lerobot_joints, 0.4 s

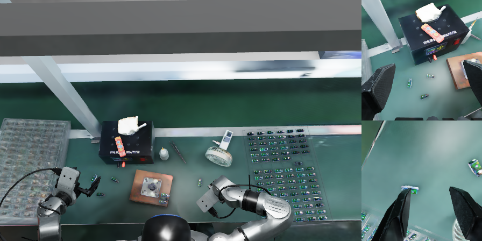R joints -81 -81 93 -42 4 26 61, 193 -159 60, 0 0 -100, 78 62 0, 46. L joints 22 82 78 -23 -69 81 -40, 235 281 237, 75 -30 -58, -38 -93 -1, 82. Camera 37 -34 1119, 40 1 -92, -1 -100 -1
{"right_j1.pos": -81.5, "right_j2.pos": -80.6, "right_j3.pos": 92.5, "right_j4.pos": -41.8, "right_j5.pos": 3.9, "right_j6.pos": 26.5, "right_j7.pos": 61.4, "right_grip.pos": 56, "left_j1.pos": 22.3, "left_j2.pos": 81.5, "left_j3.pos": 78.2, "left_j4.pos": -22.9, "left_j5.pos": -68.6, "left_j6.pos": 80.8, "left_j7.pos": -39.9, "left_grip.pos": 100}

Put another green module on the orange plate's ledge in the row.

{"right_j1.pos": -67.6, "right_j2.pos": -87.0, "right_j3.pos": 90.8, "right_j4.pos": -33.0, "right_j5.pos": 1.5, "right_j6.pos": 20.2, "right_j7.pos": 53.9, "right_grip.pos": 56, "left_j1.pos": 22.3, "left_j2.pos": 81.5, "left_j3.pos": 78.2, "left_j4.pos": -22.9, "left_j5.pos": -68.6, "left_j6.pos": 80.8, "left_j7.pos": -39.9, "left_grip.pos": 100}
